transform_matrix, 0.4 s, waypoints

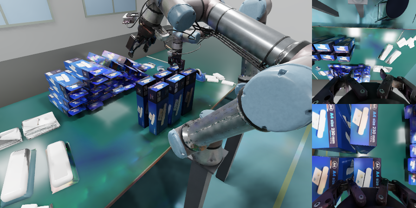R 533 -165 333, 0 0 -100, 100 -4 0, 72. L 374 373 627, 50 2 -87, -2 100 0, 87. Camera -199 900 874, 55 -63 -56, -75 -66 0
right matrix: 0.041 0.999 0.000 0.533 0.999 -0.041 0.001 -0.165 0.001 0.000 -1.000 0.333; gripper: 0.072
left matrix: -0.866 -0.024 0.499 0.374 -0.019 1.000 0.015 0.373 -0.500 0.004 -0.866 0.627; gripper: 0.087

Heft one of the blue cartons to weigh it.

right matrix: 0.041 0.999 0.000 0.532 0.999 -0.041 0.001 -0.165 0.001 0.000 -1.000 0.358
